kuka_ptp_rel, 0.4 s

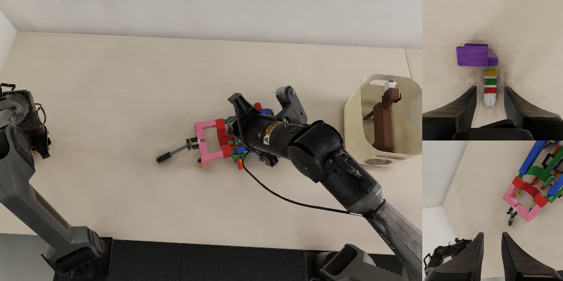R joints 43 75 -73 3 49 86, 261 -38 306, 47 47 -75, -52 -54 -66, 19. L joints 26 120 -74 17 51 -108, 294 526 23, -14 20 -97, 80 60 1, 32. Camera -3 0 878, 37 2 -93, 6 -100 0

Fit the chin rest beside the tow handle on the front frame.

R: GRIP(18.3)
L: PTP_REL {A1 0.06, A2 0.18, A3 0.32, A4 0.14, A5 -0.51, A6 -0.14}
L: GRIP(32.9)
